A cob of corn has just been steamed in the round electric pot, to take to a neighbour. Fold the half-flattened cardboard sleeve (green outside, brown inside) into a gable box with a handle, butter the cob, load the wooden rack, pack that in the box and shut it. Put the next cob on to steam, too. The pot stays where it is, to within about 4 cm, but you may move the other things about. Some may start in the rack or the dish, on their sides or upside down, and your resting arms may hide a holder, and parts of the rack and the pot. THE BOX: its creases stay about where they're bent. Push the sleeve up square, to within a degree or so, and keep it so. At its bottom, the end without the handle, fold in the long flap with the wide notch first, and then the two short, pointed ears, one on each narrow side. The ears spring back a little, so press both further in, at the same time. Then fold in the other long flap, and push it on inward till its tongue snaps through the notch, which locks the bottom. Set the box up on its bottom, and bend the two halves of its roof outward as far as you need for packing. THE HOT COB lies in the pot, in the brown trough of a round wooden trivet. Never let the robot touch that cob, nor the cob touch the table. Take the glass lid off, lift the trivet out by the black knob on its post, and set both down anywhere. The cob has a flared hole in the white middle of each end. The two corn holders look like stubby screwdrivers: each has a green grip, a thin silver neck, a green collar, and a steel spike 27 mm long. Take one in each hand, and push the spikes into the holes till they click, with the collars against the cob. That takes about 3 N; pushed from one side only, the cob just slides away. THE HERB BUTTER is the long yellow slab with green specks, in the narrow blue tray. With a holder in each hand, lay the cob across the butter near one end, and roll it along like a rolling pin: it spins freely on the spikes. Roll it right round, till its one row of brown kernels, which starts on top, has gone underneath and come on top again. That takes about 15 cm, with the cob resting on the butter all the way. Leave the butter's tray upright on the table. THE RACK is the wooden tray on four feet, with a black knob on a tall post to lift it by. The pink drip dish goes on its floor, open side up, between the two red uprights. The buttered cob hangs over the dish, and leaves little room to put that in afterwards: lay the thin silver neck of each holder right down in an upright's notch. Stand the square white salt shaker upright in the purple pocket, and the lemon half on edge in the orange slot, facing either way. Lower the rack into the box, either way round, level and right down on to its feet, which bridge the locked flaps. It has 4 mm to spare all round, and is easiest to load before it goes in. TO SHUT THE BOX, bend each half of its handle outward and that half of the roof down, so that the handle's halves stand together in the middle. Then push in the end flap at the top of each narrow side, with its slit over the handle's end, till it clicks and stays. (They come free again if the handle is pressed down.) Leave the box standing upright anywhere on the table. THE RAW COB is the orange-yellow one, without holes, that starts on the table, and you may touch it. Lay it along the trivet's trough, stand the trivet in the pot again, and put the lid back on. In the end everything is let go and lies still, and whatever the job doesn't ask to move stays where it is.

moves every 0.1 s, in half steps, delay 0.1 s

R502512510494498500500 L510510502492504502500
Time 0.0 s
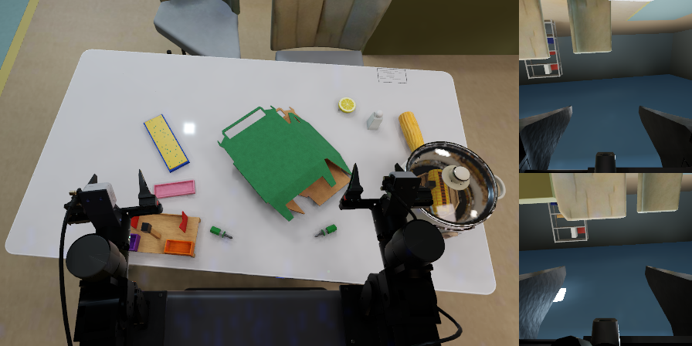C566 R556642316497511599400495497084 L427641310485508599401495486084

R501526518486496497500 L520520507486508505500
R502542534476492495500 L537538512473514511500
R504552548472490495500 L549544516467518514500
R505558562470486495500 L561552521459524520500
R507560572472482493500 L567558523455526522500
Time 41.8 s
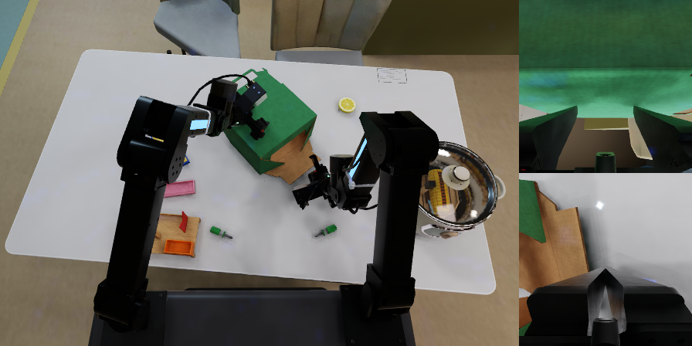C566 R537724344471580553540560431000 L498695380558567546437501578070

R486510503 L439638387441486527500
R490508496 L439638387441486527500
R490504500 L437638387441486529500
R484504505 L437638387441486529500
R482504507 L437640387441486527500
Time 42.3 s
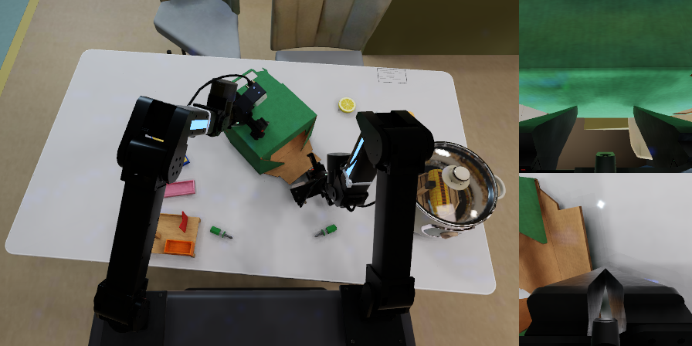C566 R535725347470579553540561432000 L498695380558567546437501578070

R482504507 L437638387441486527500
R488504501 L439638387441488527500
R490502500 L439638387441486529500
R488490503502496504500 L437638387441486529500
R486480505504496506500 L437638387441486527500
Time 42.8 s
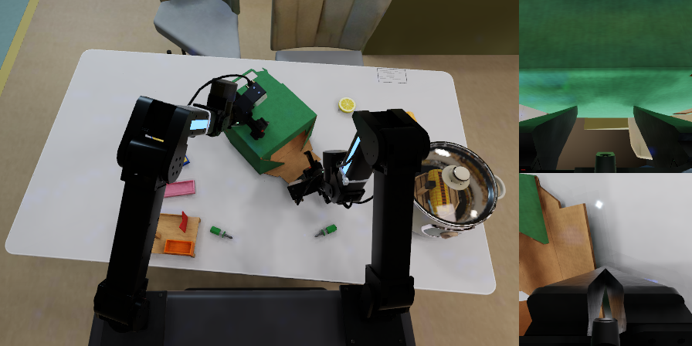C566 R534725347471580552540559430000 L498695380558567546437501578070

R484474507508496508500 L437638387441486529500
R482472509514498511500 L439640387441488529500
R479466513519496515500 L437640387441486527500
R475462517523496517500 L437638387441486527500
R471458523525494519500 L439638387441488527500
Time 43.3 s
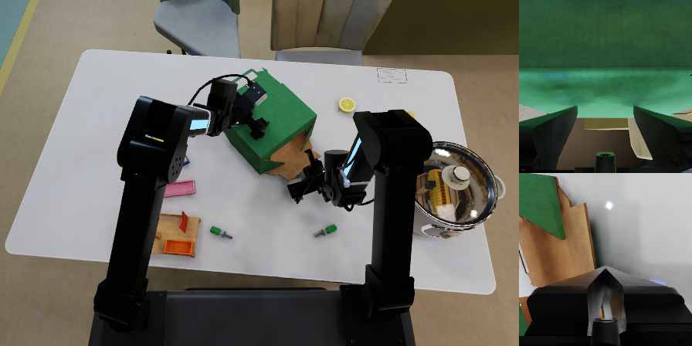C566 R532720349467574559537568437000 L498695380558567546437501578070

R469456529527494521500 L439638387441486527500
R467460528529492521500 L437638387441486529500
R465464530529490521500 L437638387441486527500
R460462536527486519500 L437638387441486527500
R460466538525484517500 L439638387441486527500
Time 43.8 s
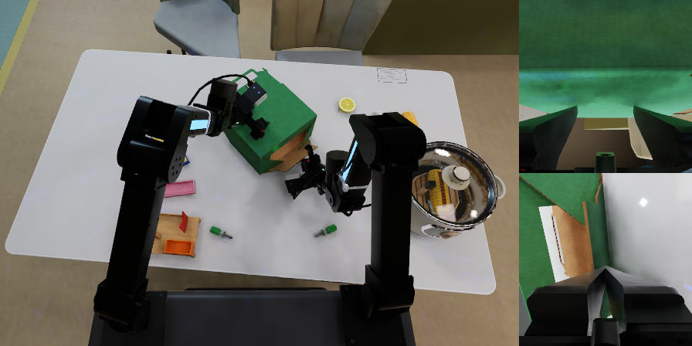C566 R527713356457556571530583452000 L498695380558567546437501578070

R460476536517486513500 L439638387441486529500
R460482534514486511500 L437638387441486529500
R460484532510486508500 L437638387441486527500
R465492526508486506500 L437638387441486529500
R471498519506488506500 L439638387441486529500
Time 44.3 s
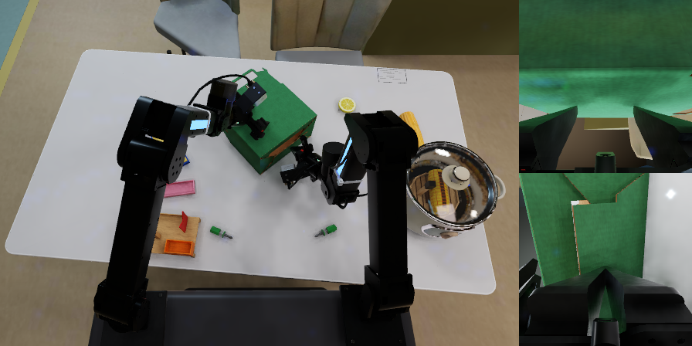C566 R521710364448547572528588462000 L498695380558567546437501578070

R475500515506490504500 L437638387441486527500
R477500513504490504500 L437640387441486529500
R475500515504490504500 L439638387441486529500
R475502515504492504500 L437638387441486527500
R475504513504492502500 L437640387441486529500
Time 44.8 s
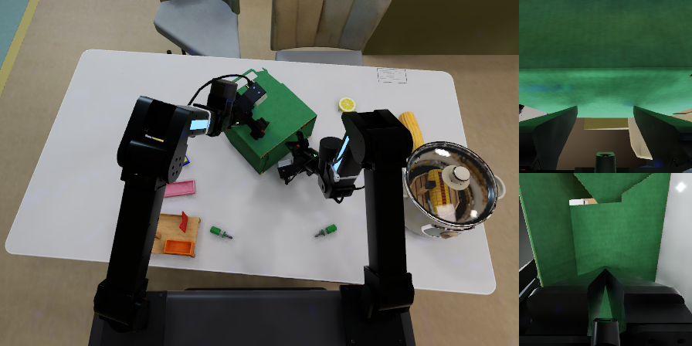C566 R518711368444544570527590466000 L498695380558567546437501578070

R477504513504494504500 L437638387441486527500
R477504513504494504500 L437638387441486529500
R482502507504496502500 L437638387441486529500
R486500501 L437640387441486529500
R488498499 L437640387441486529500
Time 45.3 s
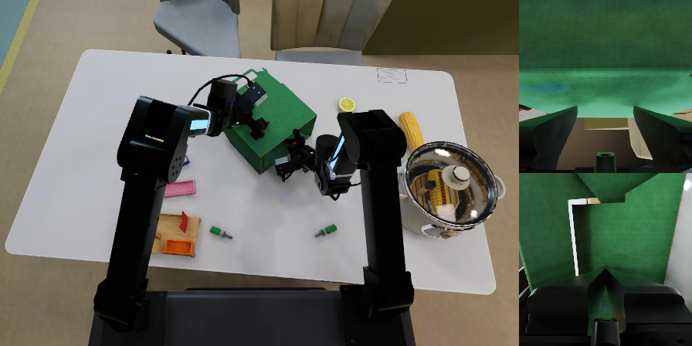C566 R516712370443542570527591468000 L498695380558567546437501578070

R488498499 L437638387441486527500
R488498499 L437638387441486529500
R490498498 L437638387441486529500
R490498498 L437638387441486527500
R490498498 L437640387441486529500
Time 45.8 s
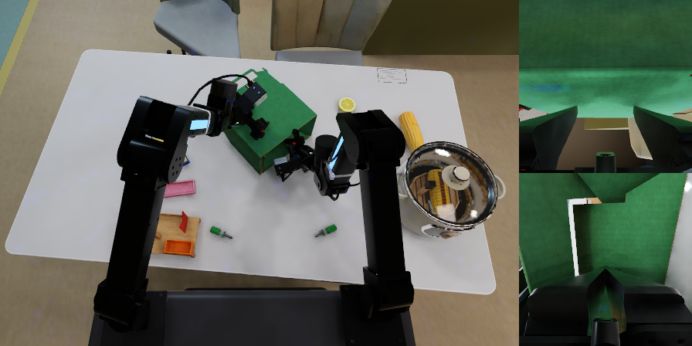C566 R515712370443541571527591468000 L498695380558567546437501578070

R490498498 L439638387441488529500
R501496486 L450610414453488522500
R509494476498498502500 L463584438465490516500
R526488459496500500500 L474558461478492509500
R546484454496504498500 L485532481488494503500
R562480453494508500500 L490514494496494502500
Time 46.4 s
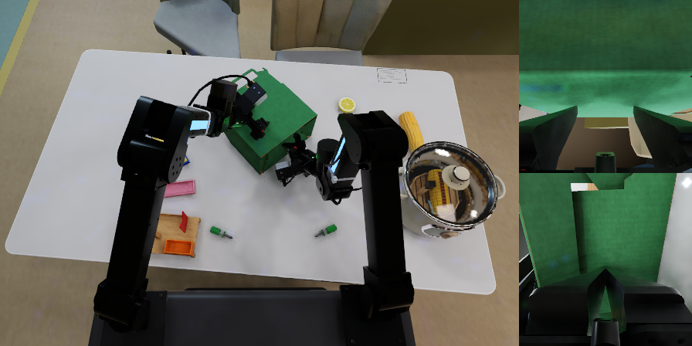C566 R518711363442543569527590467000 L498695381559565547437500578070

R570478455492512504500 L498488510504496498500
R573482483483526517500 L496486506
R572488509473540529500 L494482502
R569492529468546535500 L492470502
R570498537464550536500 L488462499498498500500
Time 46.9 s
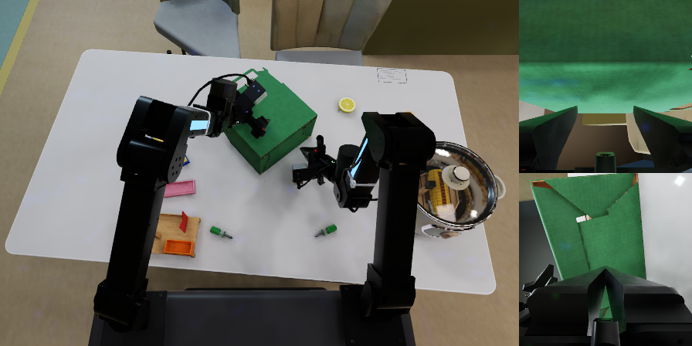C566 R532706361450544574505588452000 L498692382559564549436500577070

R570502545464552538514 L468466498487500481500
R572504551466554538506 L452470500476502465500
R568506553468554539513 L426476498466496452500
R566508553468554539510 L420480494462490448500
R564506553470552541529 L419488482457484446485
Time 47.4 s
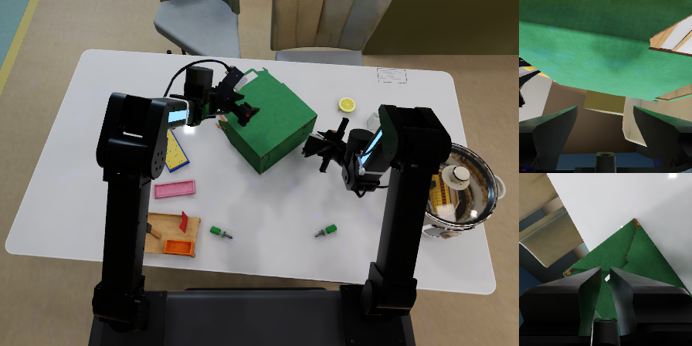C566 R544705375465549580460570440015 L487683383574553542438529573070

R567506555470552543523 L415490476454480448485
R566506553470552543530 L421498476452478450476
R564508549472552543519 L427504480452476452483
R562510547472554541530 L438518489452478452478
R566512549474554541522 L446526495452480452486
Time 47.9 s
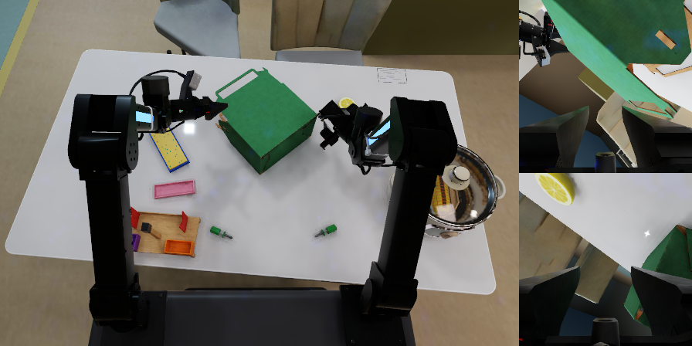C566 R555704389478555581421539452063 L469683380584535542448573544035

R564510549478558539516 L454536502450484452489
R564512547482562535506 L458538508450486450495
R558514549488564531500 L462542506450488450500
R554514551493566528500 L466544502448490451500
R546514542499560522500 L488530505462494462500
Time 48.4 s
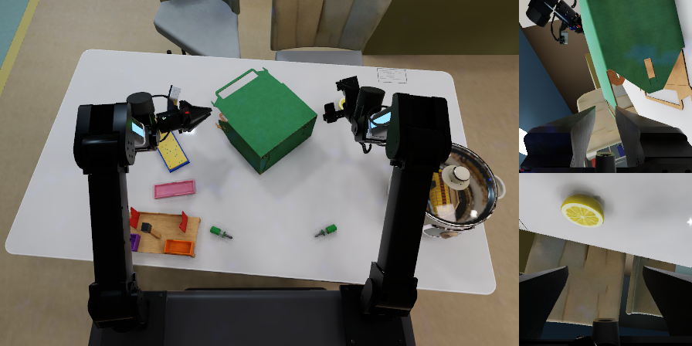C566 R566704404499559581401511490079 L460694381589517541479598505024

R544512534501554518500 L506516508477496473500
R539512526501544512500 L516504511491496486500
R535510520502538508500 L519500511496498492500
R528508509502526504500 L512502511
R526508503500520502500 L506504508
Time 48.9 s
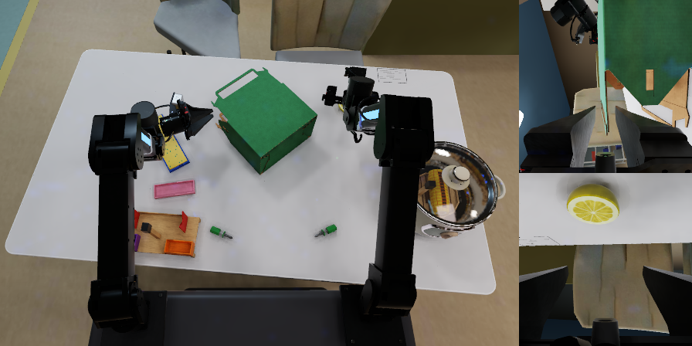C566 R570706411516557580402500520079 L463695383591509540492600497024

R524506499498512500500 L500506504
R522506497498508498500 L496506504
R518506495498506498500 L494506504
R518506495498506496500 L494504504
R518504495498504496500 L494504504
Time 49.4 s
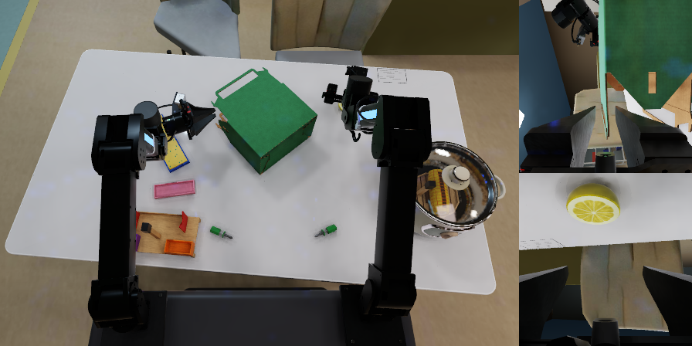C566 R570706411518558580403498523079 L464696383591509540492600496024

R518504495498504496500 L494504504
R518504495 L494504504
R518504495 L494504504
R518504495 L496504502
R518506495 L496504500
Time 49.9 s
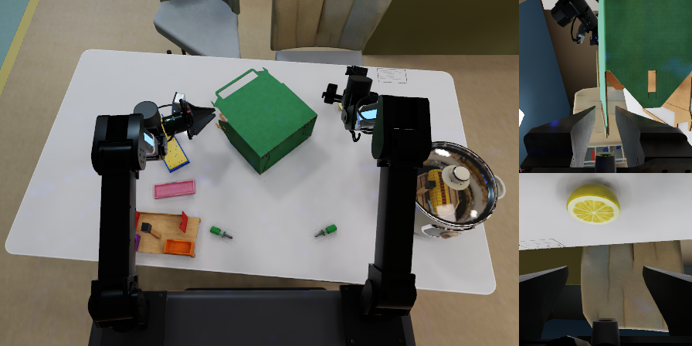C566 R570706411518558580403499523079 L463696384591509541492600496024

R516504497
R512504497
R510504498
R510504498
R508502498
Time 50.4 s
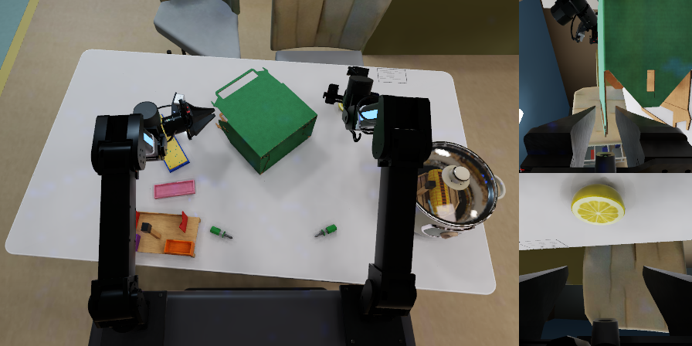C566 R572706411519558579403499524079 L463696383591509542492600496024

R508502498
R510502498
R508502498
R508502498
R510502498
R510502498
R508502498
R508502498
R508500498
R510502498
R508502498 L518500509500500494500
R508502498 L535500516502500490500
R510502498 L547500518500500490500
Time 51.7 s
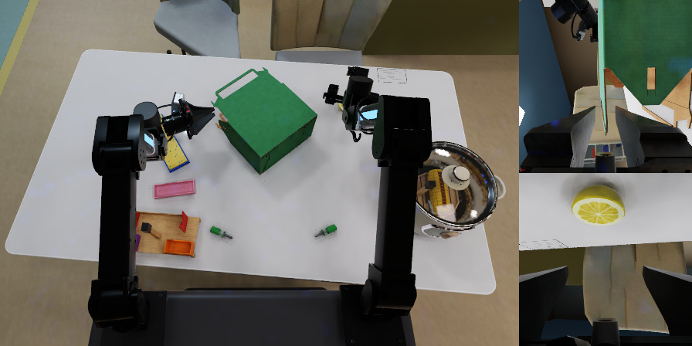C566 R572706411519558579403499524079 L464696385590507543494600497024

R508502498 L553498517500500490500
R508502498 L539496518500500492500
R508502498 L529498513
R508502498 L514500507
R508502498 L506500504
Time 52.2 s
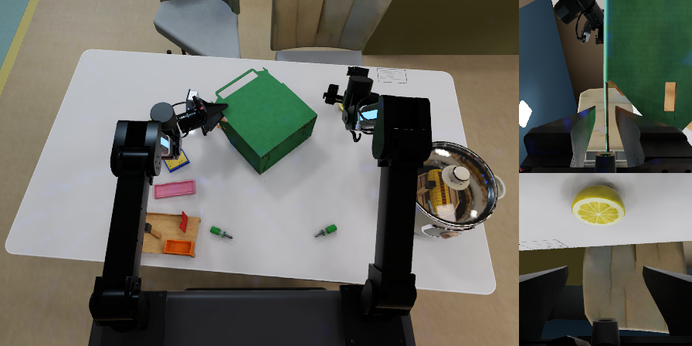C566 R572706411520558579403499524079 L473696388591502542498600498024

R508502498 L504504500498500500476
R506500500 L502504500498500500476
L502502500498500500489
L502502498
L504502498
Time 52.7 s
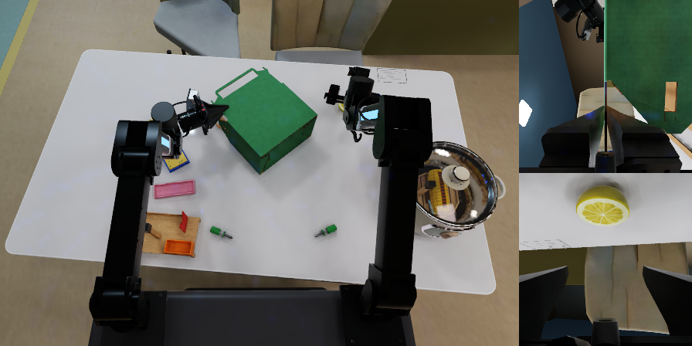C566 R573706411520558579403500525079 L473696389591502542498600498003

L504502498
L502504498
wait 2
L502502498
L504502498
hold
L506488494514500511498
L511474486527500519498
L515464485537502526498
L519460483543502530498
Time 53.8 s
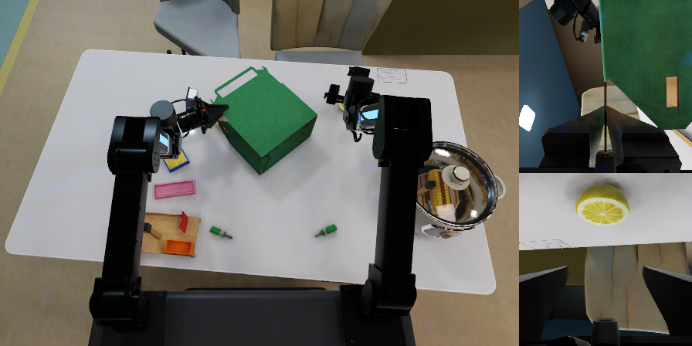C566 R573706411520558579403500525079 L474693387590506544489599509003

L519460485543502532498
L517462487543502532498
L515464489543500532498
L514464491543500532498
L512464495542500534498
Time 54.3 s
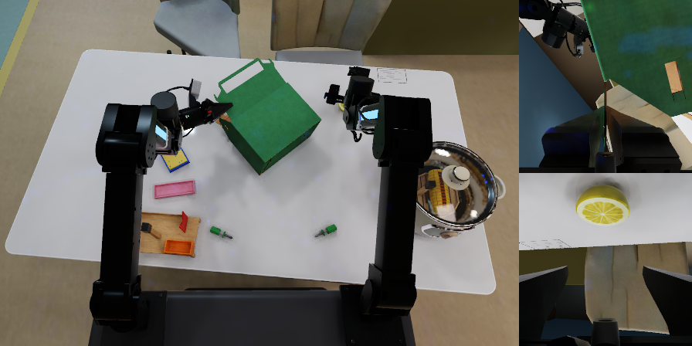C566 R573706411520558579403500525079 L478685383588514545467586538003

L510466496542498534498
L508466500542498534498
L506466504543498532498
L499466516543498532498
L491468526543498532498
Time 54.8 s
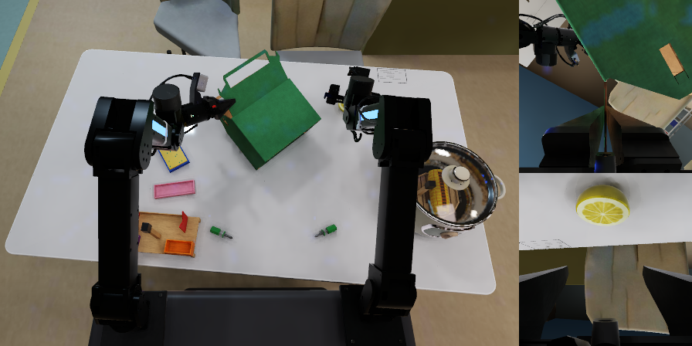C566 R573706411520558579403500525079 L480677382583522551447560560003

L476474547537498530498
L465474566531498526498
L452480578523496519498
L450492576515496513498
L469490555515498513498
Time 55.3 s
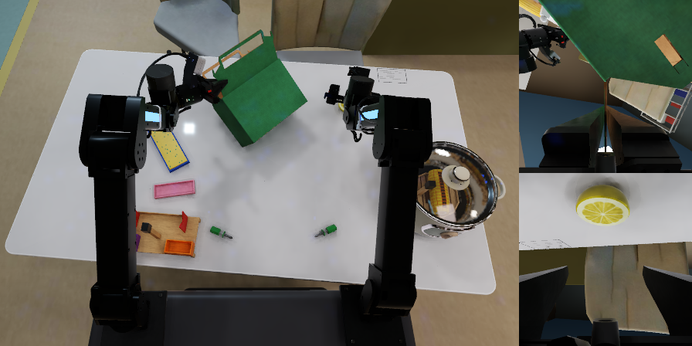C566 R573706411520558579403500525079 L471673397577525558437535569003

L488480535519500517498
L514476501525502521498
L533478476527502523498
L546478460527502523498
L546482458527502521498
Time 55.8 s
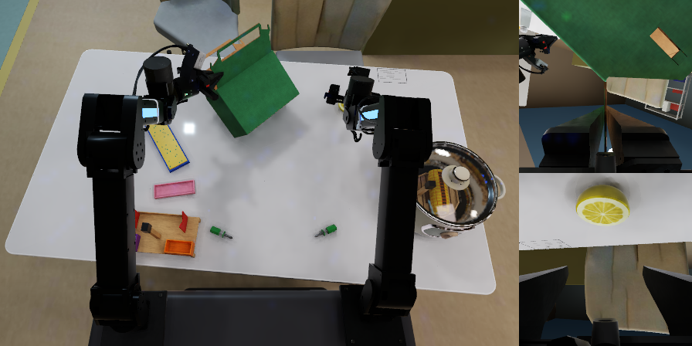C566 R573706411520558579403500525079 L473670397573527563433513573003

L544486458527500521498
L544490458525500521498
L546494458525500521498
L544496458525500519498
L544502458525500519498
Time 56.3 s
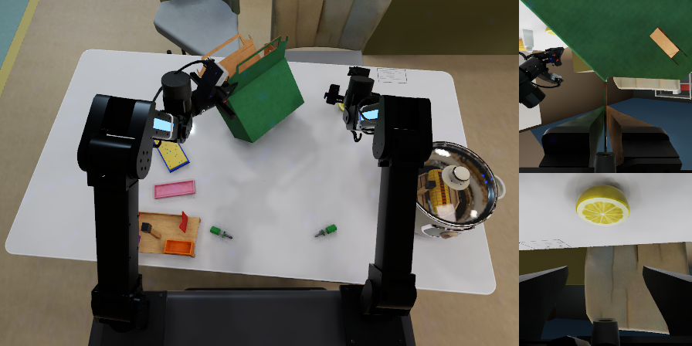C566 R573706411520558579403500525079 L483668386569527567433487573003

L542504458523500519498
L542508458523500521498
L542510458523500521498
L542516458523500521498
L540518458523500521498
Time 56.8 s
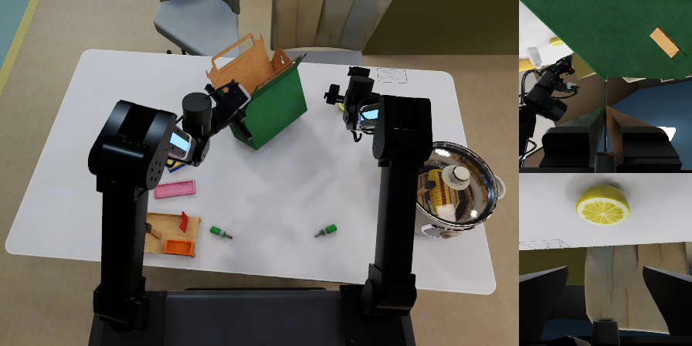C566 R573706411520558579403500525079 L494670375565525572438462569003

L538520462523498519498
L534524464523498519498
L527520471519498515498
L519516479515498513498
L515514483514496511498
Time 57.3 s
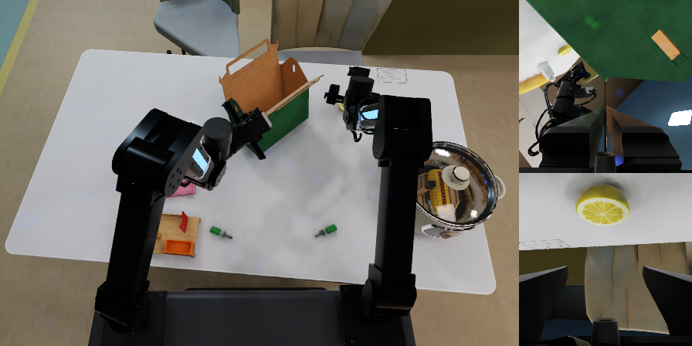C566 R573706411520558579403500525079 L502676367563523575446443562003

L513514485514496509498
L513514485512496509498
L513512487512498509498
L513514485512498509498
L513516485512498509498
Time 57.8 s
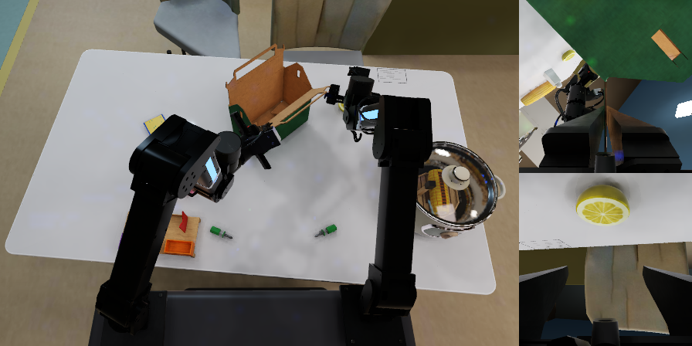C566 R573706411520558579403500525079 L506680362561521577451433557003

L506508490508496504498
hold
L498498502500498498522
L498498502500498498522
L500498502500498498516
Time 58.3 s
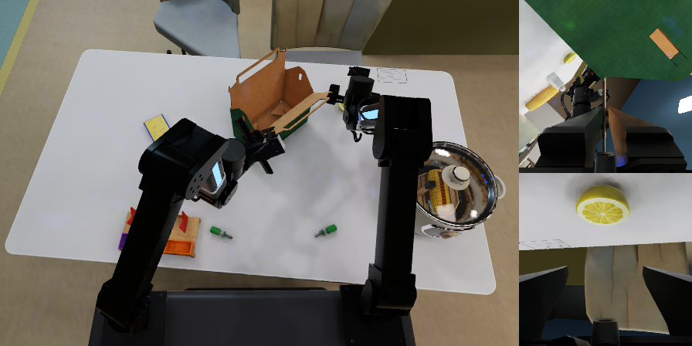C566 R573706411520558579403500525079 L507681361559520578453430554021

hold
hold
hold
hold
hold
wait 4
